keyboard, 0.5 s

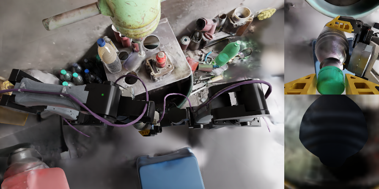R -76 734 95, -97 23 -6, -6 -1 100, 68. L -87 605 96, 13 99 1, 97 -13 20, 30. Camera 812, -9 95 29, 100 9 0

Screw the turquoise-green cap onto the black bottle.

R> f1 w1 x11 L> d2 f14 x11
